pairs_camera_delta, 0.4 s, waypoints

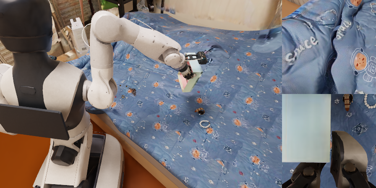R 288 -97 933, 62 37 69, 11 83 -54, 2. L -604 -212 1280, 23 -52 82, 97 18 -16, 126. Camera 1012, 0 -66 -75

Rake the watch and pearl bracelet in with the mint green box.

R: position x=-50 y=-56 z=+146 rotation rx=-2.1 ry=-10.6 rz=+4.2 grip=-2
